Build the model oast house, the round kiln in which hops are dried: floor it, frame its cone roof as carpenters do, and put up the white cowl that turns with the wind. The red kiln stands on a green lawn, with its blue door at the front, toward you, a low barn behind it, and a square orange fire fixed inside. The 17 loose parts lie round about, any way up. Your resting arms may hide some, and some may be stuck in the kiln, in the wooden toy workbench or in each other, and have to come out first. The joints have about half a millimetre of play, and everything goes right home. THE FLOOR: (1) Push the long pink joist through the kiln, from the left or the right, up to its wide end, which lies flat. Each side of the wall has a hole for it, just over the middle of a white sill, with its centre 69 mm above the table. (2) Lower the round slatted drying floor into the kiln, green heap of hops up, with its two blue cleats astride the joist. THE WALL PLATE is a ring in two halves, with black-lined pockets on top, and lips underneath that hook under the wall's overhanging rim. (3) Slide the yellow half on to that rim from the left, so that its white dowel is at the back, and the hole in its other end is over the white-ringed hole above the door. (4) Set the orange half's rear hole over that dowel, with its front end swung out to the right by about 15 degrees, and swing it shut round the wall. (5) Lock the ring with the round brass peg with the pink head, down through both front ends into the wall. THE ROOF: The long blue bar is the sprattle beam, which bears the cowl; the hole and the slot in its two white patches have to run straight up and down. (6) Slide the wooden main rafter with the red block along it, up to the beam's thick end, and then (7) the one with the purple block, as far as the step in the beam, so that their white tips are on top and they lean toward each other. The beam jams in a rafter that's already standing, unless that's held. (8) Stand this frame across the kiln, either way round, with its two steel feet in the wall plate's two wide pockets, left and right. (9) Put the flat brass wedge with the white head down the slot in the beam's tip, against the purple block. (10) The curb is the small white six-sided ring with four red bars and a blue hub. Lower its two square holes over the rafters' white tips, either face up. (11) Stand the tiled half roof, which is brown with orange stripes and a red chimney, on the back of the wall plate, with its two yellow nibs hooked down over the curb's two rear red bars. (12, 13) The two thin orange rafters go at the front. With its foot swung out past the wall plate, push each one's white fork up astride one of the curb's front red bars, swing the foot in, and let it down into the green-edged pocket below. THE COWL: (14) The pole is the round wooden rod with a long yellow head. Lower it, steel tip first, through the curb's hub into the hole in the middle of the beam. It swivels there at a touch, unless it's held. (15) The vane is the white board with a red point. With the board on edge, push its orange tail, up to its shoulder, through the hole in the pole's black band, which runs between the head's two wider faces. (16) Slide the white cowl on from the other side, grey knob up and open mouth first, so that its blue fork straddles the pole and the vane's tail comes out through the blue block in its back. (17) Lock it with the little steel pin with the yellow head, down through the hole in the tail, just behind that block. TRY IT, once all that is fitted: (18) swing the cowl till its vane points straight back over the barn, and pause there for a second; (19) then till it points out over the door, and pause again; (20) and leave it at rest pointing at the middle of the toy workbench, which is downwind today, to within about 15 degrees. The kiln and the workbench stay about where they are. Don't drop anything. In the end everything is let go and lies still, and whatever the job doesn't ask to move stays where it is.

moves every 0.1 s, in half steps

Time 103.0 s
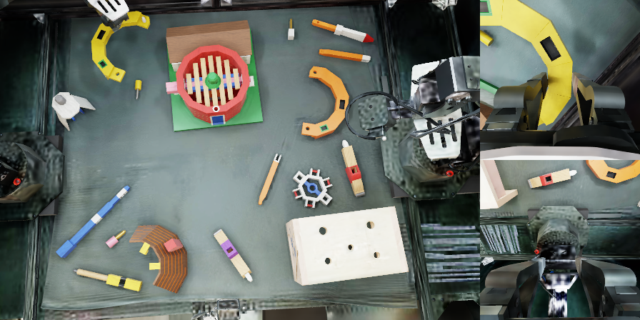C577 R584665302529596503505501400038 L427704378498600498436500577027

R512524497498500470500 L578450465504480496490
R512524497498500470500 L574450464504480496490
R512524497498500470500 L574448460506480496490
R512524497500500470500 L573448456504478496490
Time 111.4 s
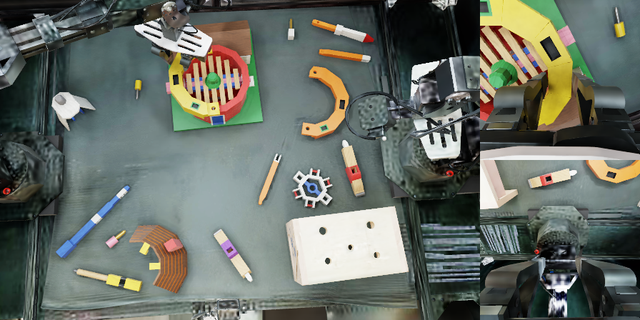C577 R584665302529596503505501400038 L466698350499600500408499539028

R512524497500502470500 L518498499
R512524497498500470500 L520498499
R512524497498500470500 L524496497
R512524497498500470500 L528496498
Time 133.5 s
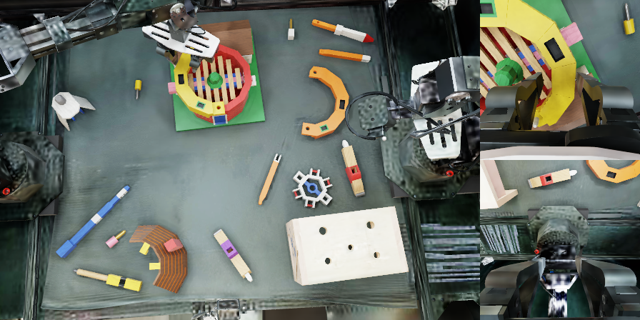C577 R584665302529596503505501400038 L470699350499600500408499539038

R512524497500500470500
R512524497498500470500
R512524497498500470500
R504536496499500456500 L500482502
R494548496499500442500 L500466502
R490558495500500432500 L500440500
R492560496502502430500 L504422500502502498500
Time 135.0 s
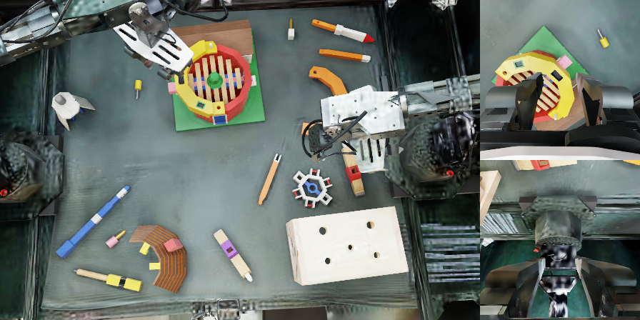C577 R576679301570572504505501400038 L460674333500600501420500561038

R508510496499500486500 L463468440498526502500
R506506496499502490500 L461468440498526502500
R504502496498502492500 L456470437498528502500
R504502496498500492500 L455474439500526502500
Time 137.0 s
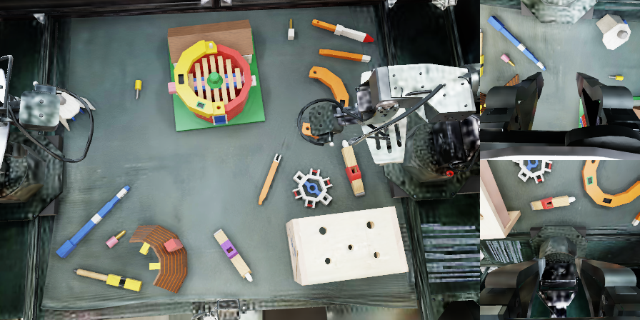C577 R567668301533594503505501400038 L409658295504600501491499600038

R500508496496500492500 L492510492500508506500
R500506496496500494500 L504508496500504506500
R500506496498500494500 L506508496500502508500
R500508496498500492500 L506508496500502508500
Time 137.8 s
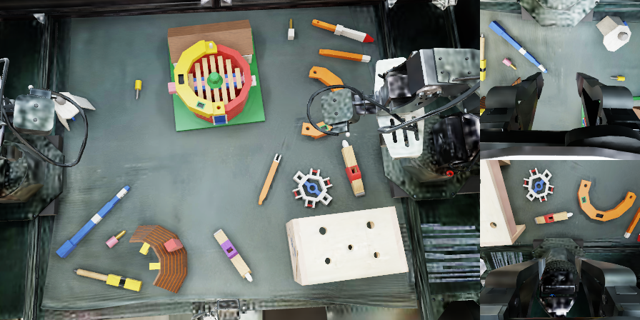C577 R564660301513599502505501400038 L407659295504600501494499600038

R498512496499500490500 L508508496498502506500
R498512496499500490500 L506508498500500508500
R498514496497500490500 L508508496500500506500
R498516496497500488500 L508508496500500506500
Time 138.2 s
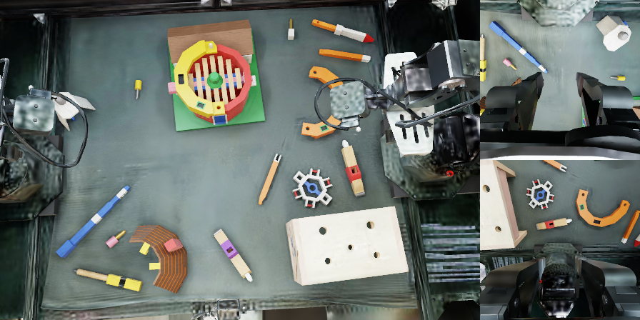C577 R563657300504600502505501400038 L407659295504600501494499600038

R498516496499500488500 L508508496500500506500
R498518498499500488500 L508508498500500506500
R496518498499500488500 L508508496498500506500
R496520496499500486500 L506508496498500508500
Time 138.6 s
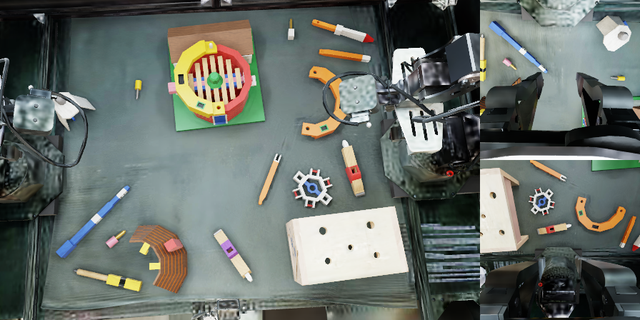C577 R562654300498600501505501400038 L407659295504600501494499600038

R496520498499500486500 L508508496500502506500
R496522498499500486500 L508508498500502506500
R496522498497500486500 L508508498500500506500
R496524498497500484500 L508508496500500506500
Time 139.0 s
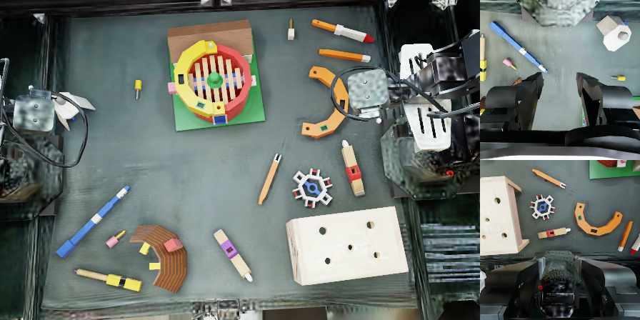C577 R562651300491600501505501400038 L407659295504600501494499600038

R496524498499502482500 L508508496500500506500
R496526498499500482500 L508508496500502506500
R496526496499500484500 L508508498500500506500
R494528496497500484500 L508508496498500506500
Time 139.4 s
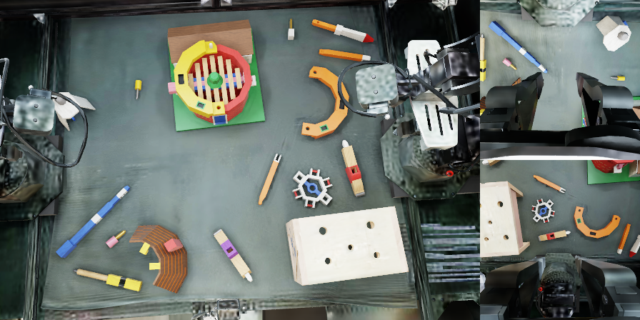C577 R562649300487599501505501400038 L407659295504600501494499600038

R494528496497500482500 L506508496498500508500
R494530496499500480500 L506508496500502508500
R494530498499500480500 L508508498500500506500
R494532496499500480500 L508508498500500506500
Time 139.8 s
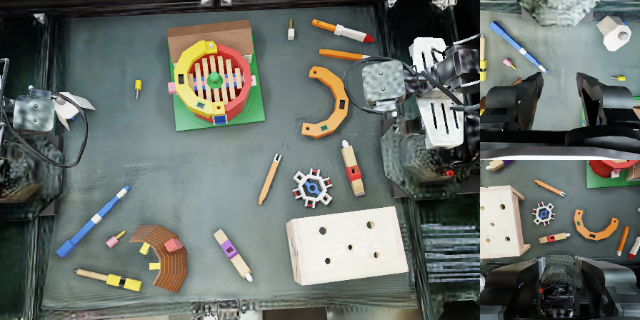C577 R562647300483599500505501400038 L407659295504600501494499600038

R492532496499500480500 L508508496500500506500
R492534496499500478500 L508508496500500506500
R492534496497500478500 L508508496500502506500
R494536496497500478500 L508508498500500506500
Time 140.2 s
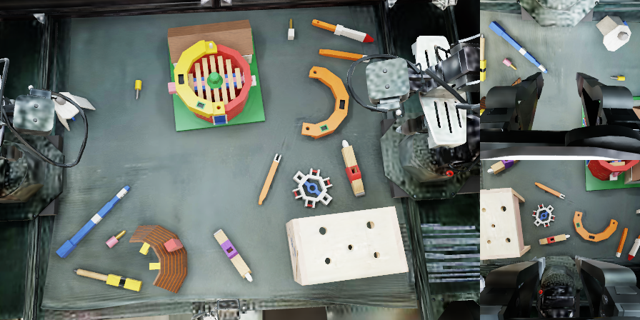C577 R562646300481598500505501400038 L407659295504600501494499600038

R494536496499500478500 L508508496498500506500
R492538496499500476500 L508508496498500506500
R492538496499500476500 L508508496500502506500
R492540498497500476500 L508508498500500506500
R492540498497500476500 L508508498500500506500
R492540496497500476500 L508508496500500506500
R492540498500500474500 L508508496500502506500
R492540498500500474500 L508508496500502506500
R492540496500500474500 L508508498500500506500
R492540496500500474500 L508508496498500506500
R494542496498500474500 L508508496498500506500
R494542496498500474500 L508508496500500506500
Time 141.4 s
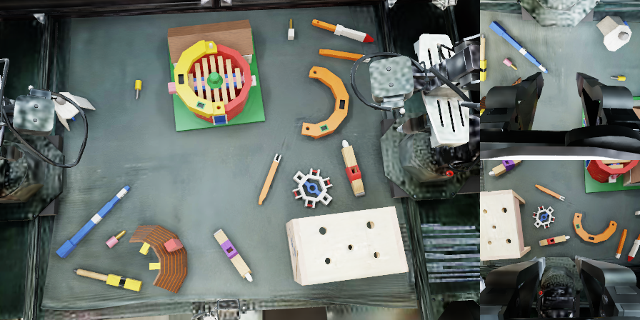C577 R562645301480598500505501400038 L407659295504600501494499600038

R494542496498500474500 L508508498500500506500
R492542498500500474500 L508508498500502506500
R492542498500500474500 L508508496500502506500
R494542496500500474500 L508508496500500506500
R494542496498500474500 L508508496500500506500
R494542496498500474500 L508508498500500506500
R494542496500500474500 L508508496498500506500
R492542498500500474500 L508508496498500506500
R500500500500500500500 L500500500500500500500
hold
R496512498500500492500
R488536497499500478500 L506508498500500506500
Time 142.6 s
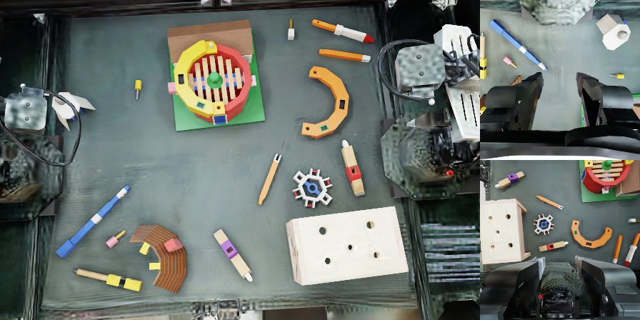C577 R564640301469595501504502400038 L407658295506600501494499600038

R486542497499500476500 L506508498500500506500
R486542495499498476500 L506508498500500506500
R457538489499496480500 L508508498500500506500
R429534486499496482500 L506506498500500506500
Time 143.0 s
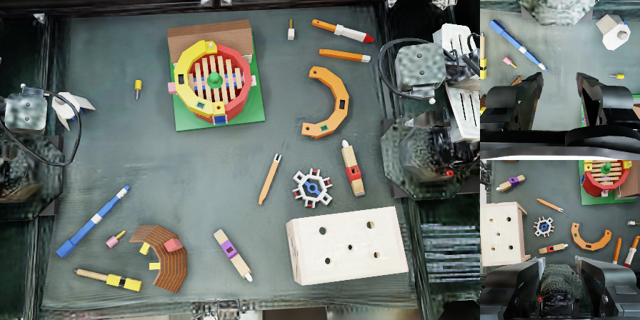C577 R561639301467594501505502400038 L406658295506600501494499600038

R407532482499494486500 L506506498500502506500
R431538486499496482500 L506506498500500506500
R429540484499496482500 L508506498
R419542481499496484500 L508506498
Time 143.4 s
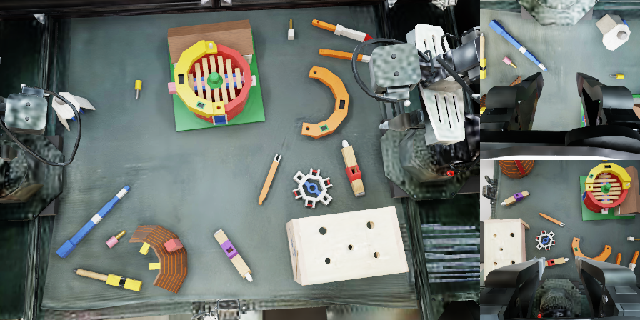C577 R550637299462592500507503400038 L406658295506600501494499600038

R403544476499494486500 L508506498
R429548482499496482500 L508506498
R429550480499496484500 L506506498500502506500
R419550477499496486500 L506504498
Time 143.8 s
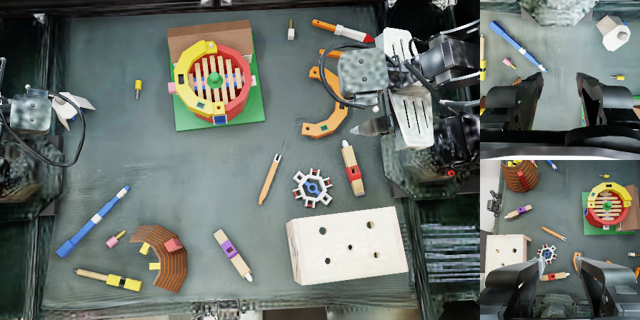C577 R539635296457590498510503401038 L407658295504600501494499600038

R405552472499496488500 L504502498
R431556480499498484500 L504502498
R431560478499496484500
R419562473499496484500
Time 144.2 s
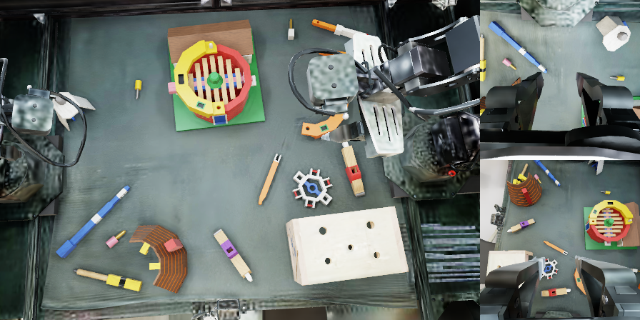C577 R528634294452588497512502401038 L407659295504600501494499600038

R406564468499494488500
R431566474499496484500
R431568474499496484500
R422570469499496486500
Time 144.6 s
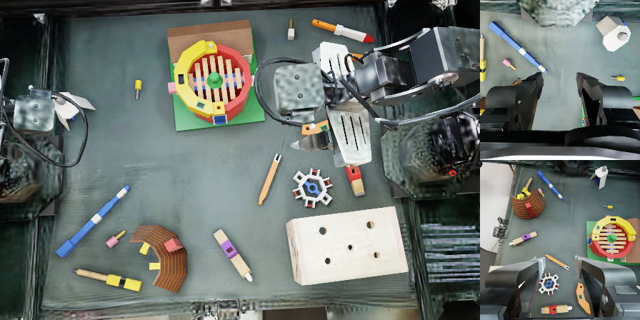C577 R516634290447585495514502401038 L407659295503600501494499600038

R408574463499494488500
R434574472499496484500
R434578470499496484500
R424578467499496486500
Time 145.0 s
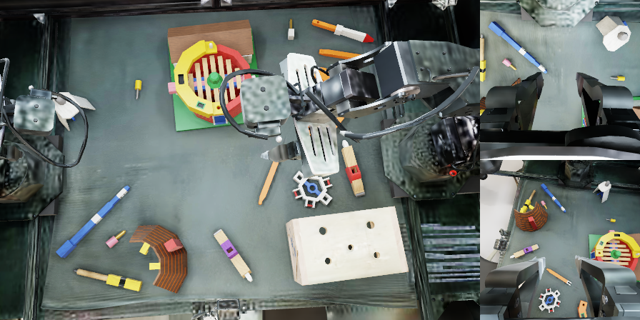C577 R505634287443582493516502401038 L407659295503600501494499600038

R410582459499494490500
R436580468501496486500
R436584468501496486500
R428588464499496488500
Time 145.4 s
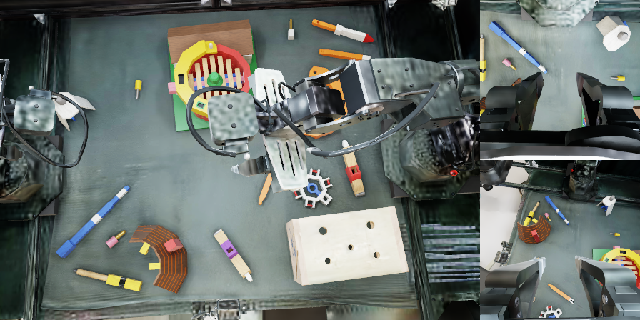C577 R495635282439578490519502402038 L407659295503600501494499600038

R414592457499496490500
R438590468499496486500
R440592464499496486500
R430594462499496488500
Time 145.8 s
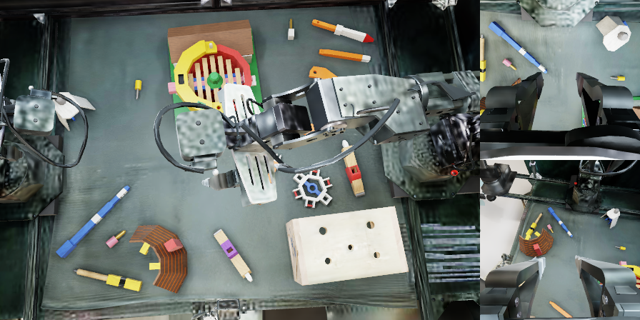C577 R484636277434575488521502402038 L407659295503600501494499600038

R419600453501494490500
R442596465501496486500
R444600463501496486500
R436604458501496488500
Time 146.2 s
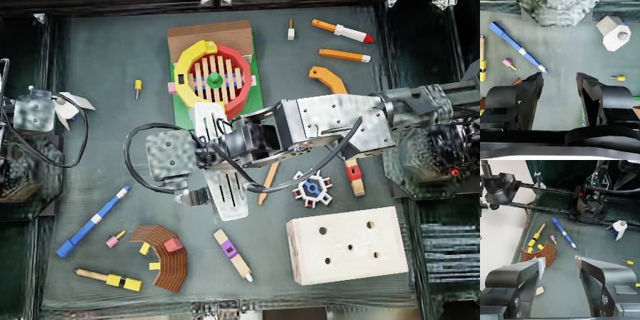C577 R474639272431571485523502403038 L407659295503600501494499600038

R423610449499494490500
R446604463499496488500
R446606463501496488500
R440608456501496490500
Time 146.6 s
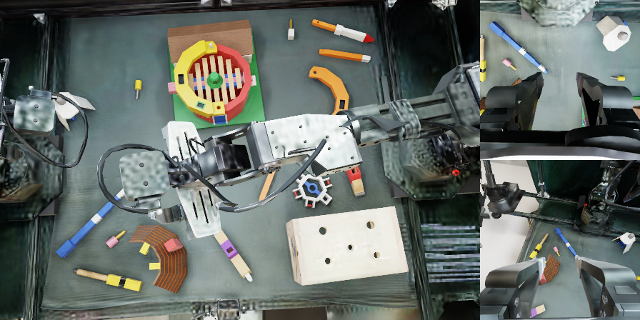C577 R464642266427566483525502403038 L407659295503600501494499600038

R429616448498494492500
R450608459501496488500
R452614459501496488500
R447618453499496490500
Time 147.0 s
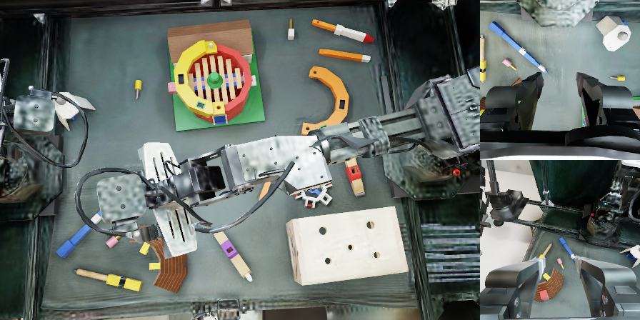C577 R455646260424562480528502404038 L407659295503600501494499600038

R437626444498494492500
R456614459501496490500
R458618459501496490500
R453622453500496492500
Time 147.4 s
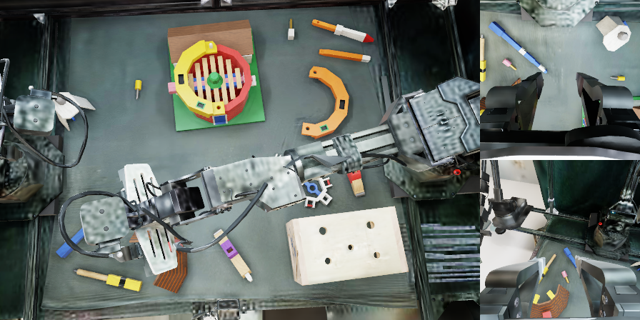C577 R447650253421557476530502405038 L407659295503600501494499600038

R445634445498494492500
R464622458501496488500
R466624458501496490500
R461630452498496492500
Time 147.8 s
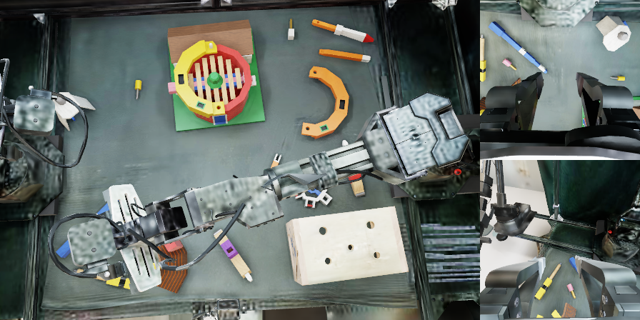C577 R440656246418551473533502405038 L407659295503600501494499600038

R453642441498494494500
R471630456501496490500
R475630456500496492500
R471634450498496494500
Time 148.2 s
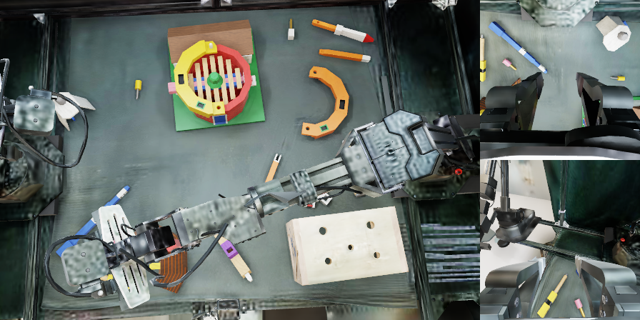C577 R433662239416545470535502406038 L407659295503600501494499600038

R465646444498494496500
R479632457501496490500
R490590473501498490500
R497552488498500492500
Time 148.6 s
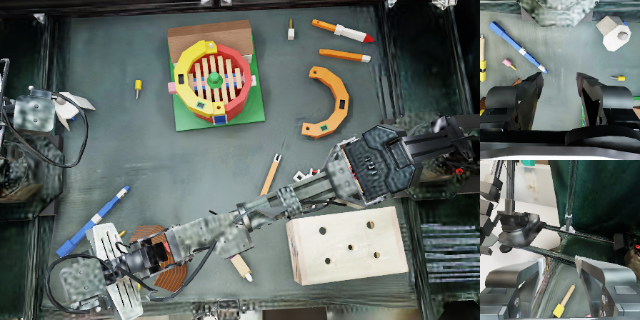C577 R429666233414539467537502407038 L407659295503600501494499600038

R496536496498500496500
R498524496498500496500
R500508498498500498500
R500494498496500500500
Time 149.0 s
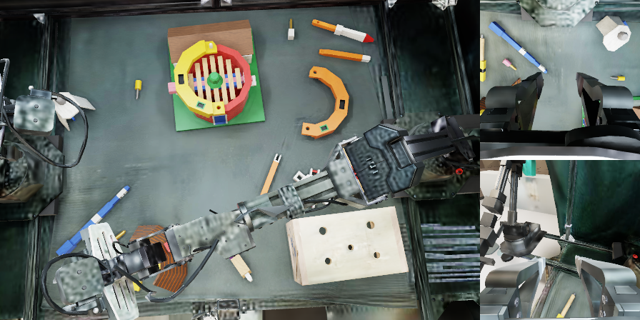C577 R429660232413535466537502407038 L407659295503600501494499600038

R500514498
R502542496501500490500
R500560496503500488500
R500562496503500488500
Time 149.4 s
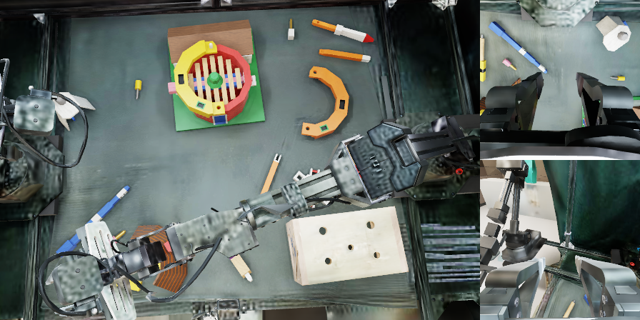C577 R429654232411530465537502407038 L407659295503600501494499600038

R500564498503500486500
R500562498503500486500
R500564498503500486500
R500564498503500486500
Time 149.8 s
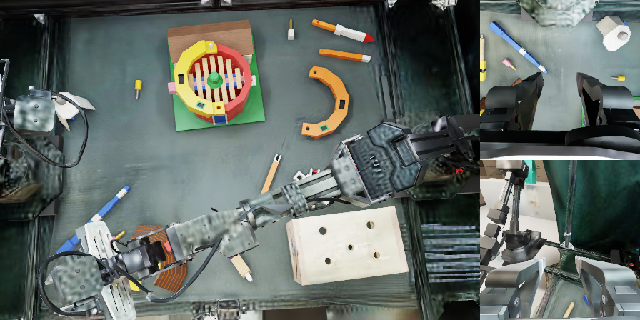C577 R429654232411530465537502407038 L407659295503600501494499600038

R500566498503500486500
R500566498503500486500
R500566498503500486500
R500566498503500486500
R500566498503500486500
R500564498503500486500
R500558498503500488500
R498548498502500492500
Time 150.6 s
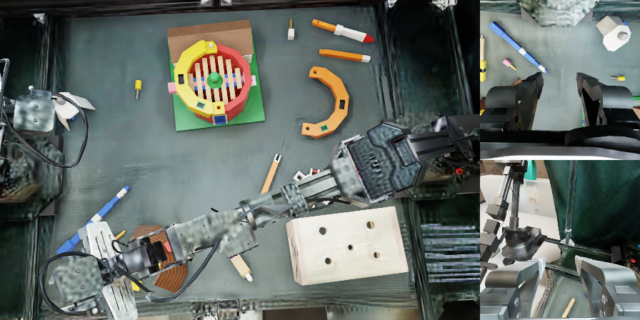C577 R429656232412533466537501407038 L407659295503600501495499600038

R498544498502500492500
R498542498502500492500
R498538498500500494500
R496540498500500494500
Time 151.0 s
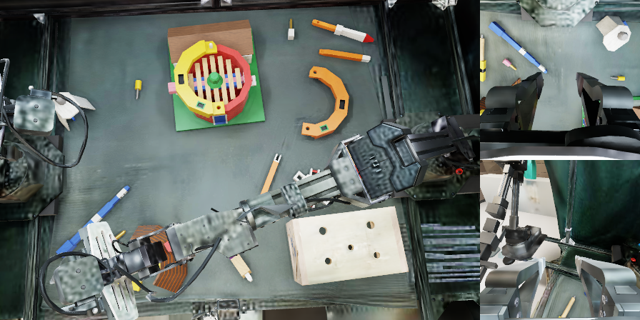C577 R429657232412533466537501407038 L407659295503600501495499600038

R496538498500500494500
R496538498502500494500
R498538496502500494500
R498538498502500494500
R498536498502500494500
R496536500502500494500
R498536498502500494500
R498538498502500494500
R496536498
R498536498500500494500
R498536498
R498536498
R496534498
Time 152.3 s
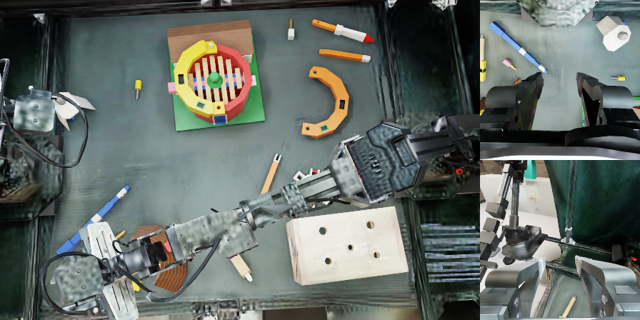C577 R429657232412533465537501407038 L407659295503600501495499600038

R498534498
R496534498
R500534506502502492500
R506534526501504488500
R521532553501508480500
R537514590498516474500
